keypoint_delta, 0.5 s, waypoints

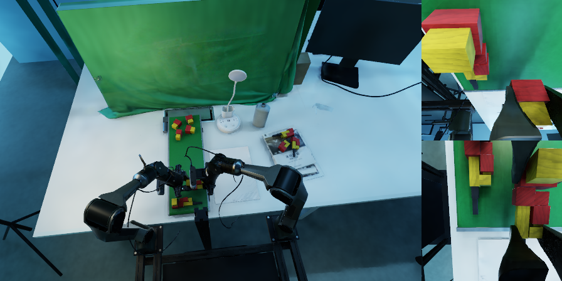R -42 959 362, -25 97 0, -9 -2 100, 32. L -120 957 357, 50 87 5, -7 -1 100, 38. Camera 1040, -1 85 53, 100 2 0

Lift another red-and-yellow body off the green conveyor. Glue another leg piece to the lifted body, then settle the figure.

R441494490487497536493498473 L450502484504500461499499536
